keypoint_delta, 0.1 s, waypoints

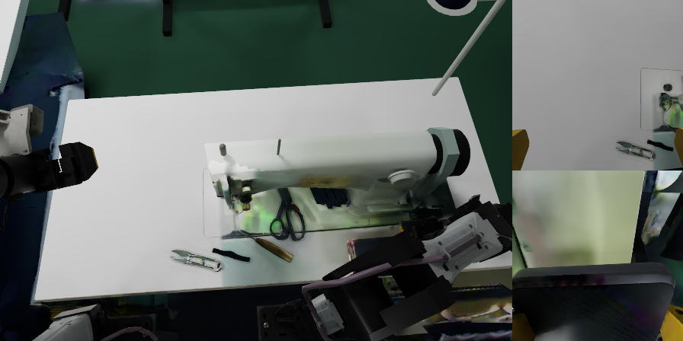R 325 808 165, -12 99 7, 10 8 -99, 74. L -328 588 270, 18 83 52, 96 -27 10, 94. Camera 885, 0 91 41, 100 0 0

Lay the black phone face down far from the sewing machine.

R462498490477490497483500527 L513508494521473505532504504
